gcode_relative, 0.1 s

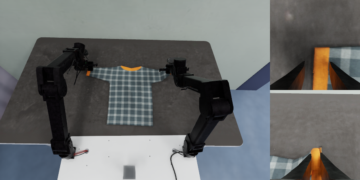R 491 -261 87, 82 1 -57, 1 -100 -1, 12. L 516 285 22, 32 -1 -95, -4 -100 -1, 35. Camera -98 -17 832, 49 -2 -87, -1 -100 1

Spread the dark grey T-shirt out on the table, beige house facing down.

T1 G91 G1 X0.2 Y12.7 Z16.9 A0.0 B-0.1 C0.1 S0.0
T2 G91 G1 X-5.0 Y0.0 Z13.9 A0.0 B-0.2 C0.0 S35.9
